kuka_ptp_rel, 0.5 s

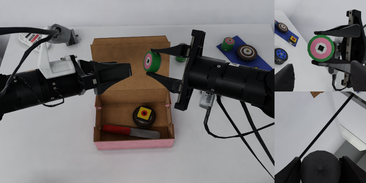R joints 23 74 -55 82 37 46, 289 -26 318, 46 85 -26, -75 20 -63, 38. L joints -16 67 -55 -83 50 44, 260 49 335, 40 -89 -22, -57 -43 70, 57. Camera 5 1 706, 49 2 -87, 1 -100 -2

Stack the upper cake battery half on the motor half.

R: PTP_REL {A1 4.91, A2 -1.68, A3 0.28, A4 0.08, A5 -5.13, A6 7.18}
R: GRIP(0.0)
L: GRIP(57.0)
